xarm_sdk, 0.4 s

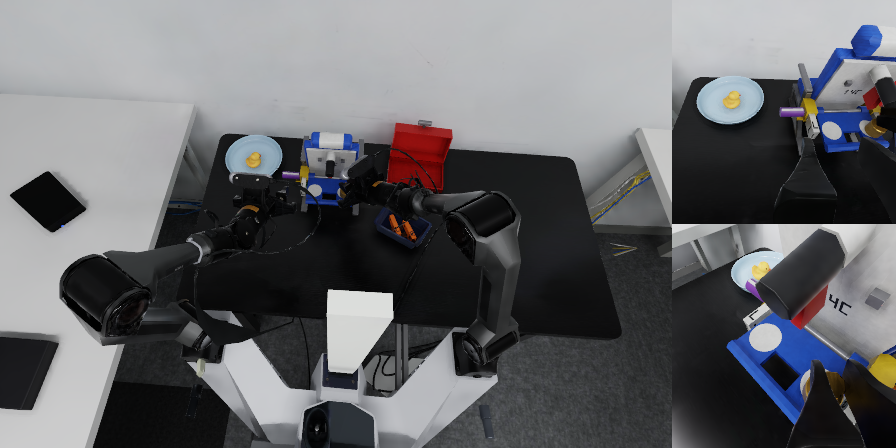R 407 0 157, 58 58 -57, 69 -72 -2, 18. L 323 168 237, 83 -20 -53, -16 -98 12, 42. Camera -150 14 988, 46 1 -89, 5 -100 2
right.set_servo_cartesian([406.6, -0.2, 157.1, -177.9, -55.0, 42.2])
right.set_gripper_position(156)
left.set_servo_cartesian([323.0, 168.1, 237.4, 166.8, -57.2, 2.1])
left.set_gripper_position(355)

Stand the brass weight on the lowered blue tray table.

right.set_servo_cartesian([406.7, -0.7, 150.5, -178.7, -54.0, 42.8])
right.set_gripper_position(292)
left.set_servo_cartesian([323.0, 168.2, 237.3, 166.9, -57.2, 2.0])
left.set_gripper_position(365)
